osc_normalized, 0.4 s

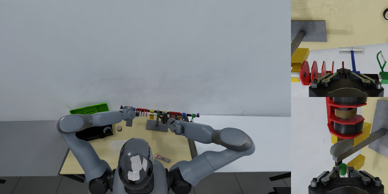R 521 -153 304, 74 39 -55, -62 10 -77, 18. L 540 63 300, 58 -10 -81, 16 99 -1, 4. Camera -111 -51 1242, 68 2 -74, 0 -100 -3

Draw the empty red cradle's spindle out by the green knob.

[-0.002, -0.008, -0.009, -0.002, 0.004, -0.004, 1.00, 0.003, 0.007, 0.002, 0.014, 0.007, 0.002, 0.57]
